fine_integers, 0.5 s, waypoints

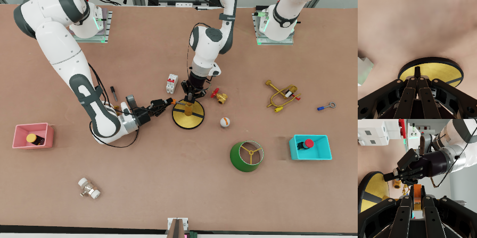R 472 -43 106, -51 86 0, 0 0 100, 13. L 425 48 28, 34 -22 -91, 52 86 -1, 0. Camera 889 6 1027, -34 -1 -94, -1 100 0
47239,-4293,10577,5239,-19223,-19228,1278,42456,4799,2808,7287,26360,-1690,0

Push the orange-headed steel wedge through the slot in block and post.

47722,-2708,10549,5153,-19236,-19284,0,41339,4619,11,7562,26726,-1563,29
